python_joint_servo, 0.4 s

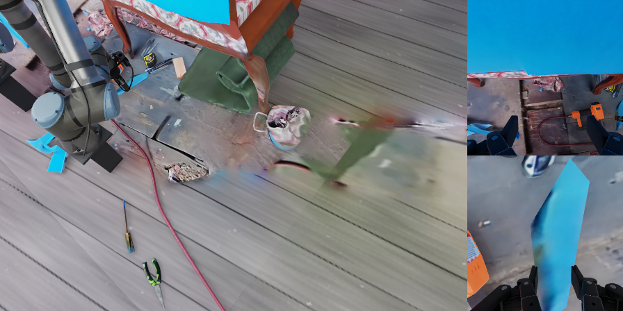R joints -37 -135 -142 11 85 67, 345 -109 54, 12 -2 -99, -24 -97 0, 46. L joints -46 -53 -111 -87 72 42, 367 357 648, 47 -1 -89, -2 -100 0, 88. Camera -56 -1095 1188, 31 24 -92, 56 -83 -3
right.servo_j([-0.645, -2.364, -2.481, 0.188, 1.491, 1.161])
right.gripper.move(0.046)
left.servo_j([-0.803, -0.921, -1.934, -1.510, 1.260, 0.726])
left.gripper.move(0.088)

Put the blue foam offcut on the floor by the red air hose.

right.servo_j([-0.645, -2.428, -2.459, 0.227, 1.488, 1.160])
right.gripper.move(0.064)
